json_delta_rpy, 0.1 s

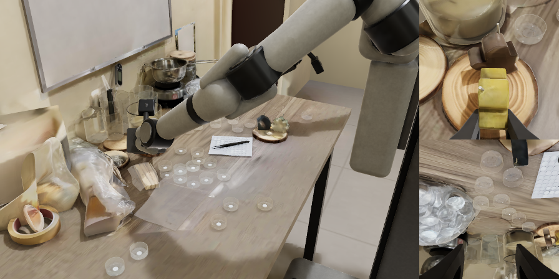R 312 -171 184, 48 15 -86, -30 96 0, 38. L 557 156 40, 40 -71 -58, -88 -48 -2, 18. Camera -43 956 611, 40 -77 -49, -89 -46 0

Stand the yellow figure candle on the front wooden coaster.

{"right": {"grip": 0.44}, "left": {"position": {"x": -0.1, "y": 0.0, "z": -1.9}, "grip": 0.06}}
